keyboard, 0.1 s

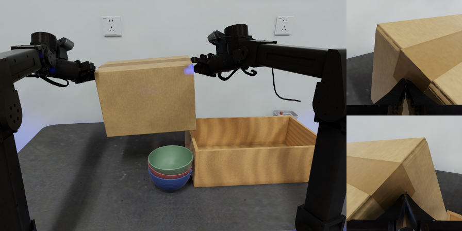R 69 158 795, -66 31 68, 75 31 59, 0. L -245 177 783, 65 32 70, 76 -29 -58, 0. Camera 521, 0 38 93, 100 0 0

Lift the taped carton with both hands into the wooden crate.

R> d9 s1 L> d9 w2
